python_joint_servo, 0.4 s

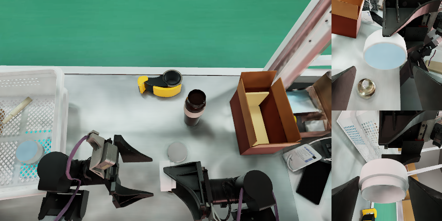R joints 14 58 24 33 -76 -75, 220 -15 242, 0 100 0, 27 0 96, 72. L joints -5 71 37 35 84 -17, 233 37 246, 1 -100 0, -96 0 27, 87. Camera 149 0 786, 43 -3 -90, -6 -100 0
right.servo_j([0.248, 1.010, 0.424, 0.578, -1.322, -1.308])
right.gripper.move(0.072)
left.servo_j([-0.091, 1.233, 0.644, 0.614, 1.470, -0.301])
left.gripper.move(0.087)

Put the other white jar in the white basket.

right.servo_j([0.248, 1.011, 0.426, 0.578, -1.322, -1.308])
right.gripper.move(0.031)
left.servo_j([-0.158, 1.240, 0.693, 0.550, 1.359, -0.269])
